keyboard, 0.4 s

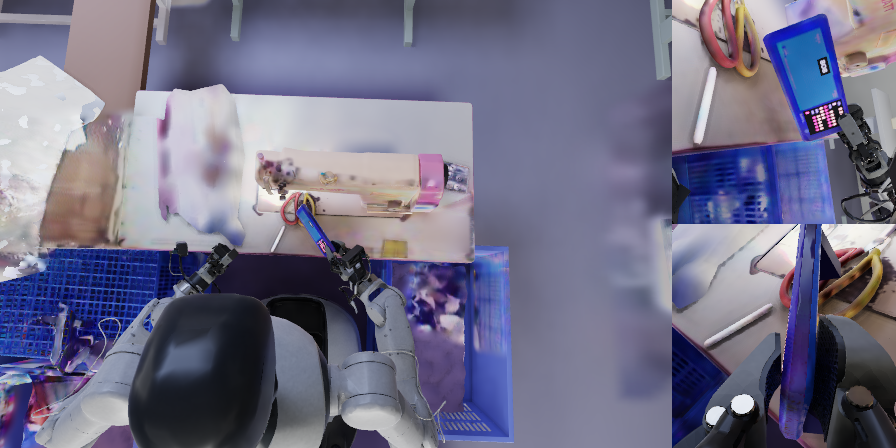R -21 1137 96, -68 14 72, 72 34 61, 16. L -303 1097 83, 64 20 74, 43 -89 -14, 104. Camera 1245, 0 99 14, 100 0 0

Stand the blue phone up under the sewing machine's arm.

R> d26 f10 w34 k1 e11 l1 x15
